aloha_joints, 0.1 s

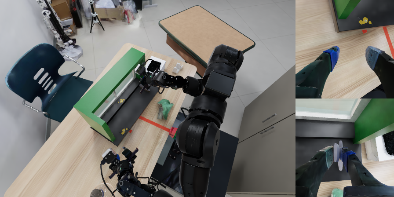R joints 5 8 -21 104 -12 -26 -70, 334 -141 166, 65 -22 -73, -13 -97 18, 10. L joints 24 -56 0 90 -68 -29 26, 246 240 135, 55 -50 -67, -35 -86 37, 40. Camera 66 328 902, 22 -45 -87, -90 -44 0
[0.414, -0.981, 0.007, 1.566, -1.186, -0.505, 0.462, 0.44, 0.081, 0.136, -0.366, 1.822, -0.208, -0.459, -1.221, 0.11]

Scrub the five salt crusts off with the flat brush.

[0.414, -0.981, 0.007, 1.566, -1.186, -0.505, 0.462, 0.44, 0.116, 0.067, -0.429, 1.777, -0.258, -0.487, -1.239, 0.00]
